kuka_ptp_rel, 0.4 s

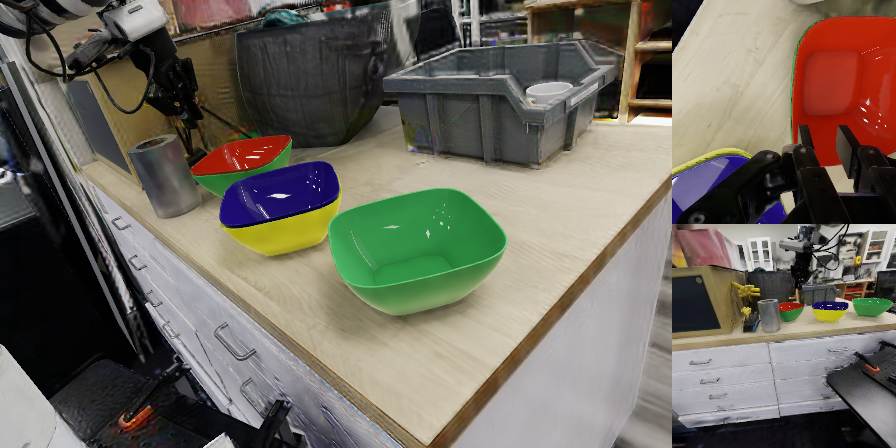R joints -14 -10 37 -133 4 142 95, 515 217 207, 27 7 -96, 93 24 28, 24. Camera -14 -418 356, 72 51 -48, 47 -86 -20

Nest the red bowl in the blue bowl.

PTP_REL {A1 -0.80, A2 3.41, A3 0.73, A4 -1.81, A5 -3.09, A6 4.62, A7 2.01}
GRIP(24.2)
